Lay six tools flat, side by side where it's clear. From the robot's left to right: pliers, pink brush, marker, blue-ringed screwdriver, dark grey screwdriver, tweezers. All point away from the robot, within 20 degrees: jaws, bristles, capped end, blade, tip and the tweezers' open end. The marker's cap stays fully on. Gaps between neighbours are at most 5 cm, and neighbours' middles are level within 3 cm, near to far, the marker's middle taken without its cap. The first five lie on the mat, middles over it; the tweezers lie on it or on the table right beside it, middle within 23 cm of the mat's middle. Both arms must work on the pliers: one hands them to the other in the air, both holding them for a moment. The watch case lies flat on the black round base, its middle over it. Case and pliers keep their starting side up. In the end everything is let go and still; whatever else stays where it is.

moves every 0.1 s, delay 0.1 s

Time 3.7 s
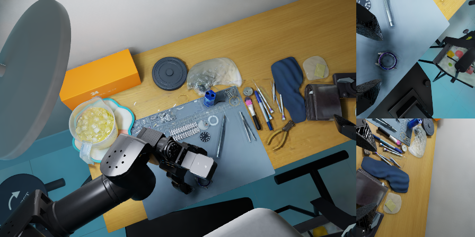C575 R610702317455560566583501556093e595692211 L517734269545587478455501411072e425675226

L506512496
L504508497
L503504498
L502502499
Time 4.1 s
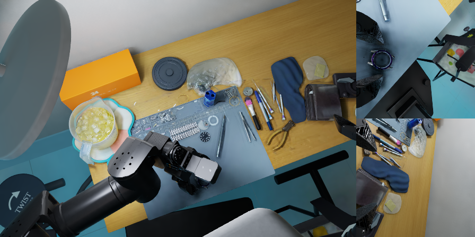C575 R610702317455560566583501556093e595692211 L520739267544587477455500411057e427676226

L501501499500500500460
L501501499500499500460
L501501499500499500460
L500502499500500500463
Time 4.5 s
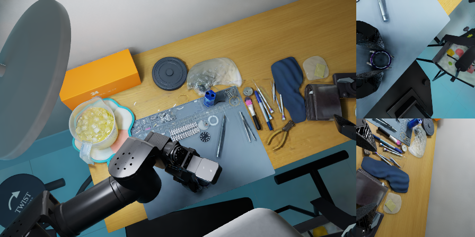C575 R610702317455560566583501556093e595692211 L520739267545587477454500411038e427677226

L500502499500500500463
L500502499500500500463
L500499499
L500495499
L498491501
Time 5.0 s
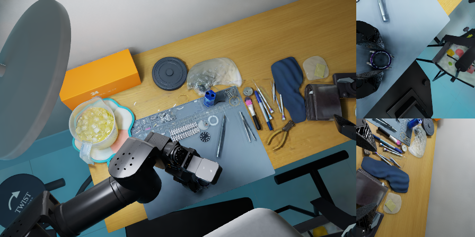C575 R610702317455560566583501556093e595692211 L520739267545587477455500411038e427677226

L497488503
L493486509
L491485510
L487483515
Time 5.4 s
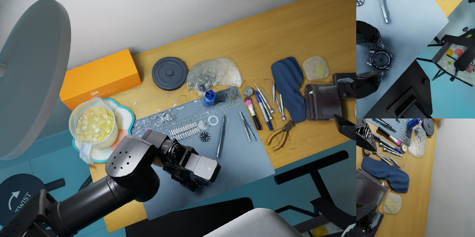C575 R610702317455560566583501556093e595692211 L519736268544587477455499411038e426675226

L484481517
L489488513
L495495506
hold
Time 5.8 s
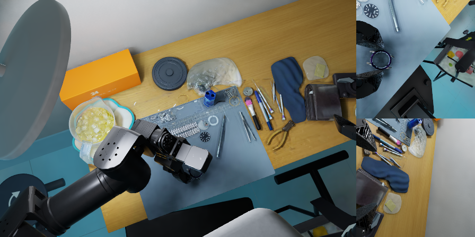C575 R610702317455560566583501556093e595692211 L514731272544587477455500411038e424673228

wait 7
L500500506500498500490e501500501
L499501521501494500490e504499506
L497502542502489500490e508498512
L493501561502484501490e513496518
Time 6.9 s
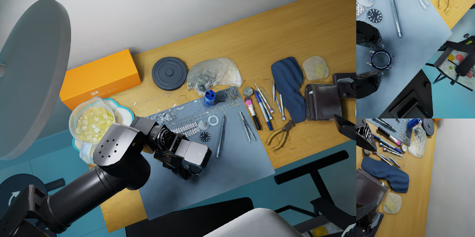C575 R610702317455560566583501556093e595692211 L514730275545587479457500410038e424673228

L490499574502479501490e517494523
L487496583502476500490e520492525
L483495585502474499490e522490527
L479493584502473499490e523487527
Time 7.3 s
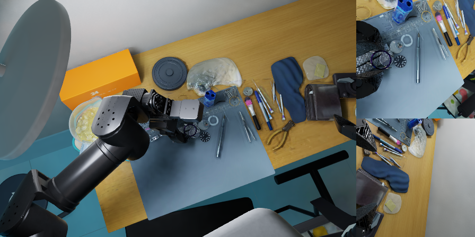C575 R610702317455560566583501556093e595692211 L509730307549587496487503401038e432670238

L477492577500474499490e524485527
L477492569499475499490e525484526
L478493558499477499490e524484523
L481495545498480499490e521485519
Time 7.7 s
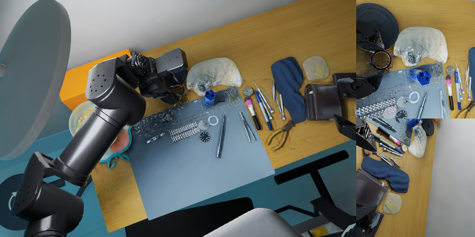C575 R610702317455560566583501556093e595692211 L500727336548586514523503403038e441664248

L484496534497483499490e518486516
L488498523498487500490e514489512
L493499513499493500490e508493506
L497501505e504497503
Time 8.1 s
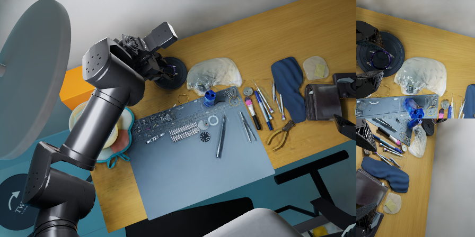C575 R610702317455560566583501556093e595692211 L494726348545587522543501410038e447659254

L499501502
hold
hold
hold
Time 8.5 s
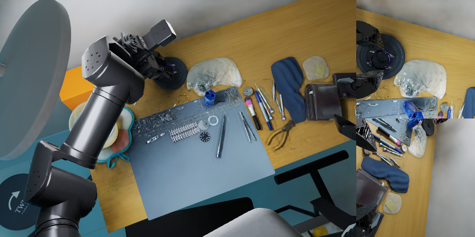C575 R610702317455560566583501556093e595692211 L494726349545587522544500410038e448659254

hold
L500510505
L501520510
L500523506
L500518501
L500512500
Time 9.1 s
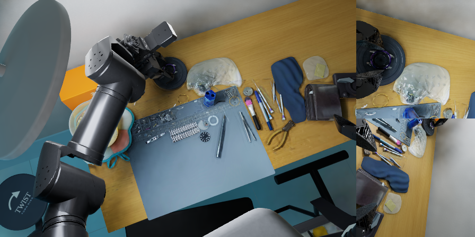C575 R610702317455560566583501556093e595692211 L494732352545586522543500410038e452658256

L501508499
L500505499e497496502
L500503499e496495502
L495503500500500502517
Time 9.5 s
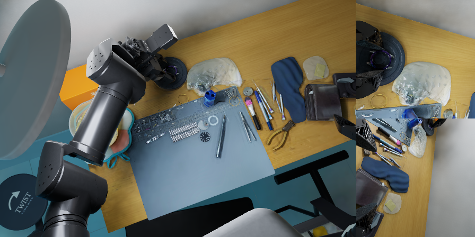C575 R610702317455560566583501556093e595692211 L495735352546586522544499410038e453657256

L497502500500500501517
L499501500500500500515
L500500500500500500507
L499497500
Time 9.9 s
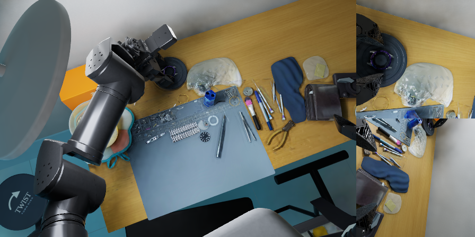C575 R610702317455560566583501556093e595692211 L494735352545586522544500410052e452656257

L499494500
L500489500
L501487500e490493502
L501484499e488492502
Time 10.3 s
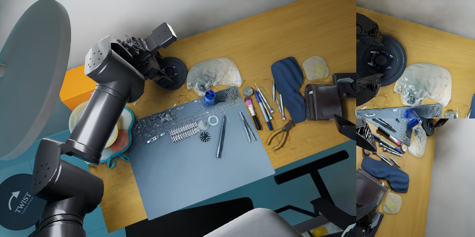C575 R610702317455560566583501556093e595692211 L494732352545586522544499410053e451656257

L497482500
L502478495
L506475490
L505483493
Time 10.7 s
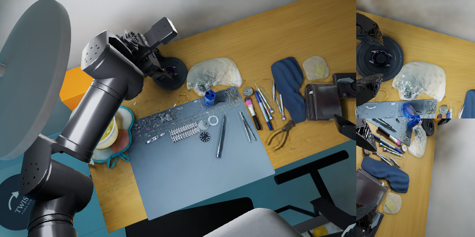C575 R610702317455560566583501556093e595692211 L495725350544587522544500410053e446654257

L503494498
hold
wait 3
R498499502500498499500e501500501
R490498506501494495500e505499503
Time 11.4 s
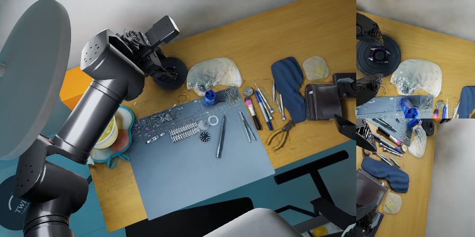C575 R610702317455560566583501556093e595692211 L495722349545587522544500410053e444654256

R480496511501488489500e511497506
R470495514501482484500e517495510
R461496514502476480500e521493513
R454499512502471477500e524491515
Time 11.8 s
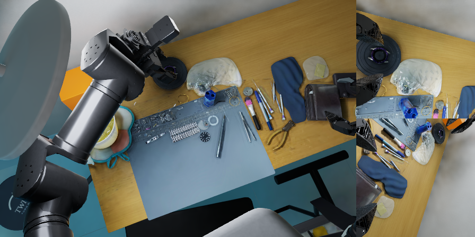C575 R602701321454568558570487571093e600691214 L496722349545587522544500410053e444654256

R450506506501468474500e526489516
R450513499500466472500e528487517
R453521490498465471500e528485517
R460528482498464470500e528483516
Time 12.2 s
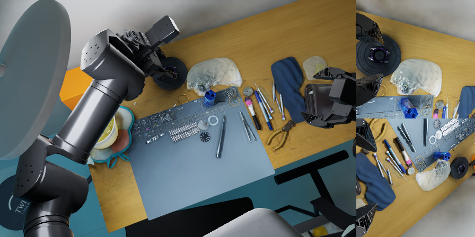C575 R583704322461583539522467592093e610686220 L496722349545587522544500410053e444654256

R468534475497464470500e527482514
R478538468495465470500e525481513
R489538465495467472500e523481512
R498537465495471475500e521482509
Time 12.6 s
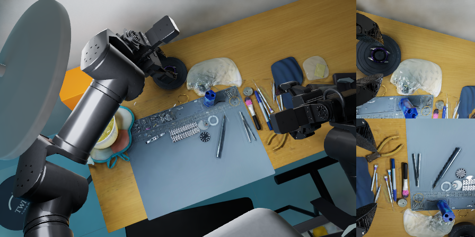C575 R572717312485597522462474589093e620679225 L496722349545587522544500410053e444654256

R505533466494475478500e518484507
R508526470495479482500e514486506
R509519478496485487500e510489504
R506511486497491492500e506493503
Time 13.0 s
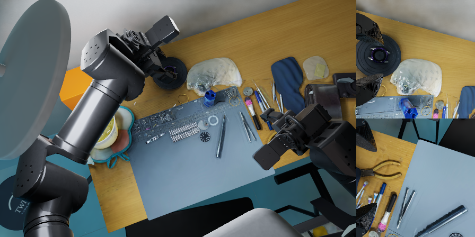C575 R574729299508599514431495572093e627673228 L496722349545587522544500410053e444654256

R503505495499496496500e502497502
R502501500
hold
hold
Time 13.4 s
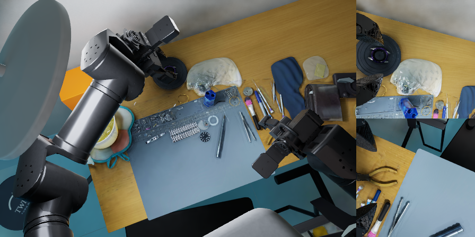C575 R575731297512598513427500568093e628672229 L496722349545587522544500410053e444654256

hold
R501506501500500500467
R502512501500500500467
R502515500500501500471e506493504
R501514499499501500485e507490506
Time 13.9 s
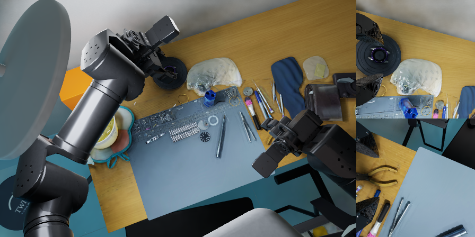C575 R575734298512598513427500568068e628672229 L496722349545587522544500410053e444654256

R503512501
R502512502
R501508501
R500505500e505493505
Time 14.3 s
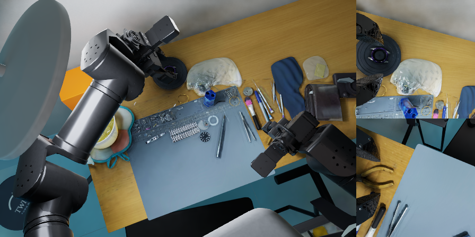C575 R576739298512598512427500569060e630670230 L496722349545587522544500410053e444654256

R499504500e506491506
R501503500
hold
R500501501500500500460
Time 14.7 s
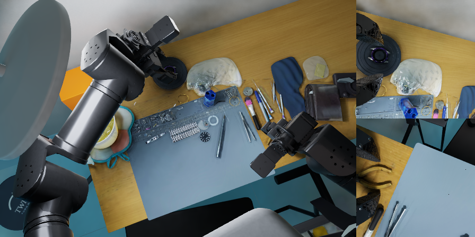C575 R576740298512598512427500568060e631668232 L496722349545587522544500410053e444654256

R500500501500500500460
R500500500500500500460e503496502
R500500499500500500460
R500499499500500500460
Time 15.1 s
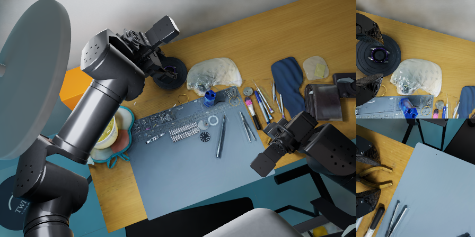C575 R576740298512598513427500569044e631667232 L496722349545587522544500410053e444654256

R500499499500500500460
R500496499
R500493499
R499489499
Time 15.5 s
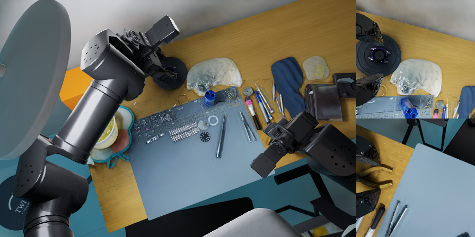C575 R576739298512598513427500568044e632666233 L496722349545587522544500410053e444654256

R499486500
R499488501e507488508
R496488501e506488510
R493487499
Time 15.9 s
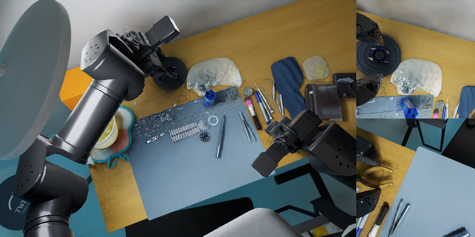C575 R576735298512598512428500569044e633664234 L496722349545587522544500410053e444654256

R490486498
R493490500
R495495501e502494506
R498498500e503493505
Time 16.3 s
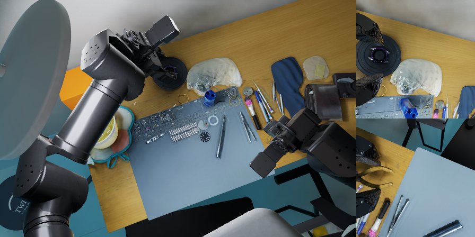C575 R574731297512598512427500569044e633663236 L496722349545587522544500410053e444654256

hold
hold
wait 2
R497500501500498501490e500500501
R490500502500494501490e498501504
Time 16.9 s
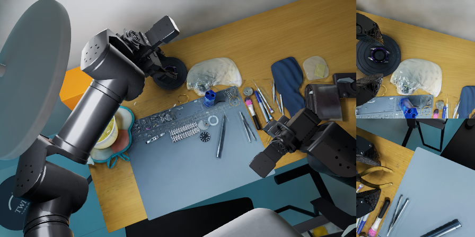C575 R573730297512598513427500568044e634662238 L496722349545587522544500410053e444654256

R481500505501489501490e495502509
R470500506502484502490e491503514
R462500505502479503490e489504517
R456498504502474503490e486503521
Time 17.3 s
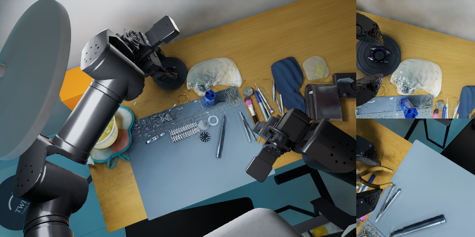C575 R564730298507598516415498553044e632662242 L496722349545587522544500410053e444654256

R452497502502471503490e484501525
R450496499502469502490e482499528
R452495495503467501490e481497529
R456494492503466501490e481494530
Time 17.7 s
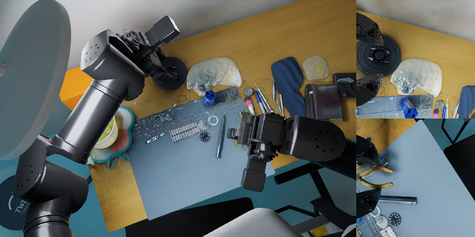C575 R545730298496598519401494513044e626662251 L496722349545587522544500410053e444654256

R462494489502466500490e482491529
R470495488501467498490e481488529
R477495487501469497490e482487527
R485496488501472497490e485486524
